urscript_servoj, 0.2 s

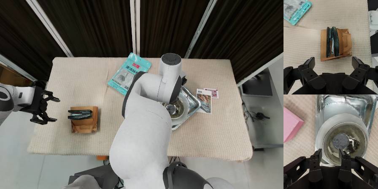R joints -93 -38 109 -132 43 128 -15, 470 -134 98, -10 -10 -99, -69 -71 14, 40. L joints 20 -12 13 -149 -23 123 87, 350 393 184, 4 -42 -91, -99 -10 1, 85. Camera 182 -13 877, 37 2 -93, 6 -100 1
servoj([-1.6172, -0.6674, 1.8940, -2.2954, 0.7425, 2.2328, -0.2623]) # right
rq_move(135) # right
servoj([0.3445, -0.2063, 0.2347, -2.6000, -0.4033, 2.1544, 1.5177]) # left
rq_move(0) # left

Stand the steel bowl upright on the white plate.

servoj([-1.6500, -0.6927, 1.9165, -2.2571, 0.7425, 2.2071, -0.2418]) # right
rq_move(134) # right
rq_move(1) # left
